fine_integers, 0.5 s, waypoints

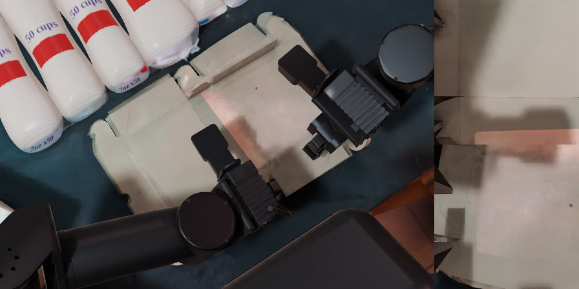R 254 -227 56, -3 2 -100, 17 -98 -3, 56. L 231 -43 9, 0 1 -100, 0 -100 -1, 97. Camera 165 50 1074, 17 -11 -98, -53 -85 0
25426,-22690,5642,-31042,-2674,438,5607,23138,-4304,936,-31321,-49,29,9724

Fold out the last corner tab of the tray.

29189,-20947,7775,-29735,-6436,713,2354,23333,-484,6964,-31665,-99,-41,9619
